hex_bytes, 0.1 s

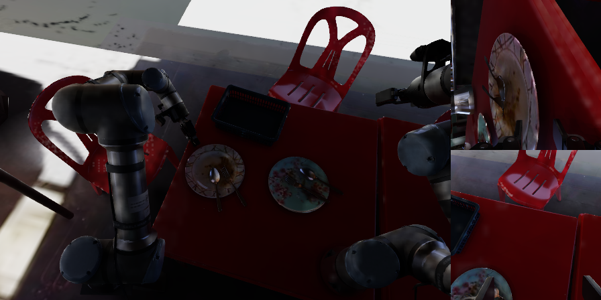R 452 585 475, 2 89 46, 100 -1 -3, 87. L -124 965 577, 50 47 -73, -27 88 38, 35. Camera 997, 0 87 49, 100 0 0

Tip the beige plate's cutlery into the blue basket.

8008008008008008000098008008008008008009A0
